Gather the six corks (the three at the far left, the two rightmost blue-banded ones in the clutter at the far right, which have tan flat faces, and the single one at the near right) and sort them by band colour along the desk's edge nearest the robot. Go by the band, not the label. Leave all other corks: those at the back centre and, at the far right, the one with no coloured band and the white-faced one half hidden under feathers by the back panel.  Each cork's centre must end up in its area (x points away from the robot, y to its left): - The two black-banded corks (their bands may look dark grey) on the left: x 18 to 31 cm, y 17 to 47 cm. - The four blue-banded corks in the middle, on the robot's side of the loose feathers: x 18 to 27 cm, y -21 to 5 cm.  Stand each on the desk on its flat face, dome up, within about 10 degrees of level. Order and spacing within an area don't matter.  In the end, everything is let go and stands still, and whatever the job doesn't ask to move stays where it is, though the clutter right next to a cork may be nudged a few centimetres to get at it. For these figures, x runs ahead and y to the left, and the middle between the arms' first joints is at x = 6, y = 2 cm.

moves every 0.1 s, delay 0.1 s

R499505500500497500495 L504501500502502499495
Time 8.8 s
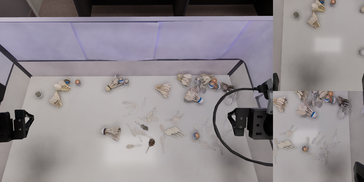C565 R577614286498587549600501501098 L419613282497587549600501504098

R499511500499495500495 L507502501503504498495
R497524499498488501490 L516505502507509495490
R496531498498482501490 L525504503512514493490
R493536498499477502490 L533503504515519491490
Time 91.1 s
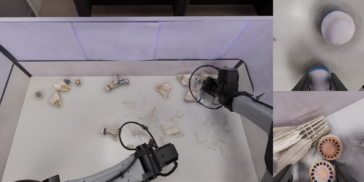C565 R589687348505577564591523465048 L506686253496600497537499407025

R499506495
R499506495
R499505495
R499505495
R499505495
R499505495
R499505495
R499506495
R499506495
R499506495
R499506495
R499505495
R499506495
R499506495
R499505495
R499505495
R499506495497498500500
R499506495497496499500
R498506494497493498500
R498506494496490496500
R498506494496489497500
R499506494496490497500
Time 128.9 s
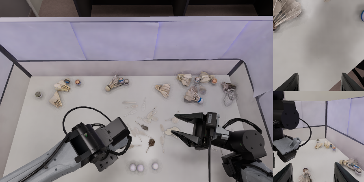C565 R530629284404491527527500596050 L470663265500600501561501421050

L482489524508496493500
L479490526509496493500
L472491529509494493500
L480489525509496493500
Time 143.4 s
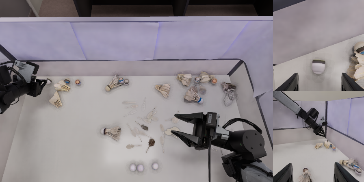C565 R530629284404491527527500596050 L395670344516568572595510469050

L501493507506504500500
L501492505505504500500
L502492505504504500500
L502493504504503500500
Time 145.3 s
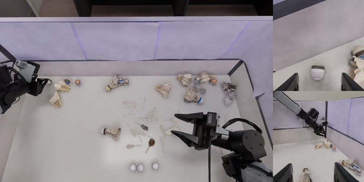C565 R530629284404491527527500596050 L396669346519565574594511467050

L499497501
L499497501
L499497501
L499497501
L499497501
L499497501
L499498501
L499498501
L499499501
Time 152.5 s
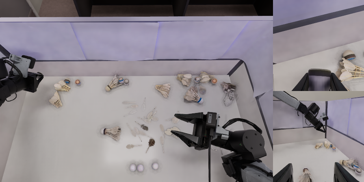C565 R530629284404491527527500596050 L400661341516572568598498479024

L512500448478477488500
L512499448478477489500
L512499447478476489500
L512499446478476489500
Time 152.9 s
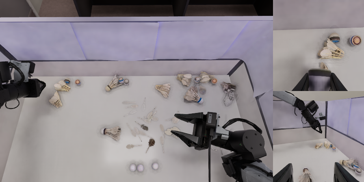C565 R530629284404491527527500596050 L405660329514582556599484499024

L512500445478476489500
L512501445477477489500
L512501444477477489500
L513502444477477490500
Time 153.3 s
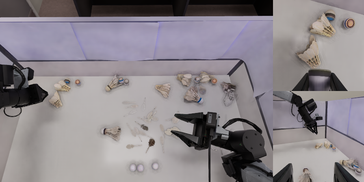C565 R530629284404491527527500596050 L410659318516589543594473521024

L513500444477477490500
L514500443477477490500
L513500443477477489500
L515501442477478489500
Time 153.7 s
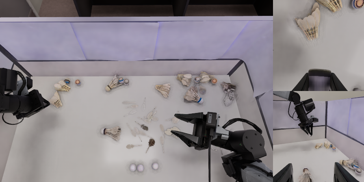C565 R530629284404491527527500596050 L415659306518594529584470545024

L516501442477478488500
L517500442477478488500
L517499442477478488500
L518499442477479488500
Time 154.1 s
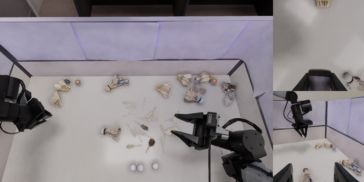C565 R530629284404491527527500596050 L419660294526595517569470565024

L518499442476479488500
L518502442476479488500
L518505442476479488500
L519508442476479488500
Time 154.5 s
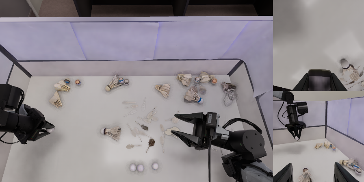C565 R530629284404491527527500596050 L424661283536593506552475582024

L519509443476479488500
L519512445476479488500
L519514446476479488500
L519518451477480489500
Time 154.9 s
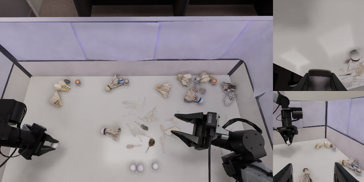C565 R530629284404491527527500596050 L430666269547588496533487594024

L519520456479481489500
L517525469484485492500
L514526480488489494500
L510518490493493497500
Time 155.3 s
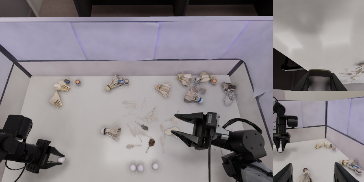C565 R530629284404491527527500596050 L435675260557582490517499598024

L508518495495495498500
L506518495495497499500
L505519492494498500500
L504516491494498500500
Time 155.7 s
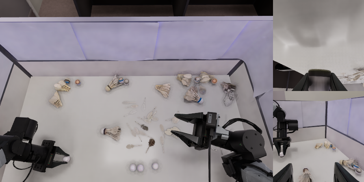C565 R530629284404491527527500596050 L436679262558581492515499599024

L503513490495499500500
L503511490495499500500
L503511488494499500500
L503511487494499500500
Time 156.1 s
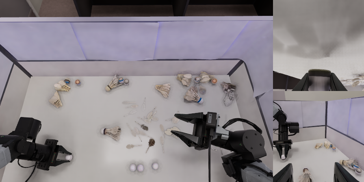C565 R530629284404491527527500596050 L437683264558581493515498599024

L502508486493499501500
L502507486493499501500
L502506486493499501500
L501505485493499501500
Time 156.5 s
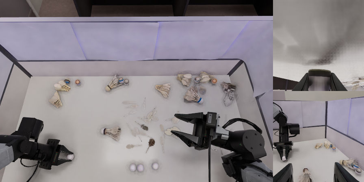C565 R530629284404491527527500596050 L437685264558581493515497599024

L500504484493499501500
L500503483492499501500
L500503482492499501500
L500503482492499501500
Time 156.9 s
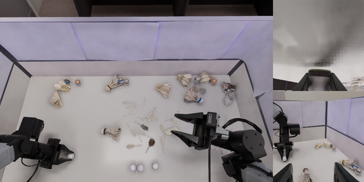C565 R530629284404491527527500596050 L437685265558581494515497599024

L500502482492499501500
L500503482492499501500
L500503482492499501500
L500502482492499501500
L500502482492499501500
L500502482492499501500
L500502482492499501500
L500502482492499501500
L500502483493499501500
L500501487494499501500
L500499492497499500500
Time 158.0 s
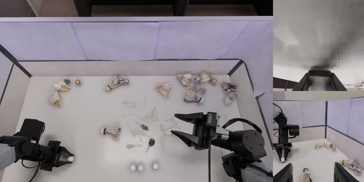C565 R530629284404491527527500596050 L438686261558581490514502599024

L500498496
L500498497
L500498498
L500498498
L500498498
L500498498
L500498498
L500498498
L500498498
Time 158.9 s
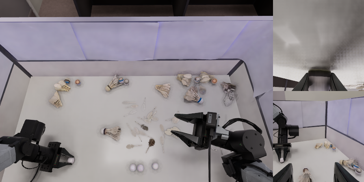C565 R530629284404491527527500596050 L438686261558581489514503599024

L500498498
hold
hold
hold
